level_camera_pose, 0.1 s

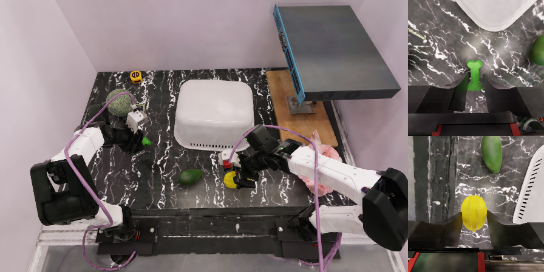R 96 771 275, -66 74 -10, -11 4 99, 58. L -267 778 424, 53 74 42, 66 -5 -75, 37. Camera 852, -2 86 50, 100 2 0
R524693319434574490489504599058 L433695356553574542566495425037

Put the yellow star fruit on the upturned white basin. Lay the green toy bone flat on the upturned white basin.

R523689320432573491489502599051 L433692357552573544566498425030
